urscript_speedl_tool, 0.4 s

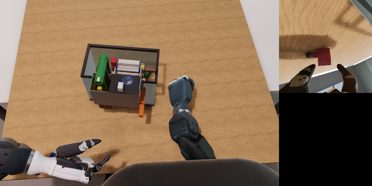R 160 830 447, 49 67 55, -48 -32 82, 40, tips 11 90 175, 12 146 182, -3 97 122, -22 100 124, -41 101 123. L -92 654 174, 77 14 62, 48 51 -71, 38, tips -10 92 176, -10 146 186, 4 98 123, 23 100 124, 41 103 123. Camera 886, 0 89 45, 100 0 0

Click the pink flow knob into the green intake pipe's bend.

speedl(in_tool([0.004, -0.005, 0.030, 0.00, 0.00, 0.01]), a=5) # right
rq_move(136) # right
set_thumb([0.000, 0.000, 0.000]) # right
set_index([0.000, 0.000, 0.000]) # right
set_middle([0.000, 0.000, 0.000]) # right
set_ring([0.000, 0.000, 0.000]) # right
set_little([0.000, 0.000, 0.000]) # right
speedl(in_tool([0.000, 0.000, 0.000, 0.00, 0.00, 0.00]), a=5) # left
rq_move(163) # left
set_thumb([0.000, 0.000, 0.000]) # left
set_index([0.000, 0.000, 0.000]) # left
set_middle([0.000, 0.000, 0.000]) # left
set_ring([0.000, 0.000, 0.000]) # left
set_little([0.000, 0.000, 0.000]) # left
